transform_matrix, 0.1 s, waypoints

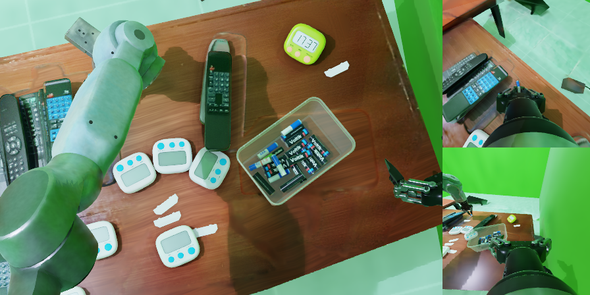R 423 -325 168, 79 23 -56, 28 -96 -1, 103. L 661 213 14, 24 29 -93, 77 -64 0, 10. Camera 175 22 1219, 26 -3 -97, -10 -99 0
right matrix: 0.542 0.275 0.794 0.423 0.147 -0.961 0.233 -0.325 0.827 -0.010 -0.562 0.168; gripper: 0.103
left matrix: 0.595 0.767 0.240 0.661 0.712 -0.641 0.287 0.213 0.374 0.000 -0.927 0.014; gripper: 0.010

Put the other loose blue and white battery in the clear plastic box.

left matrix: 0.593 0.767 0.244 0.660 0.712 -0.641 0.287 0.214 0.376 0.003 -0.926 0.012; gripper: 0.000
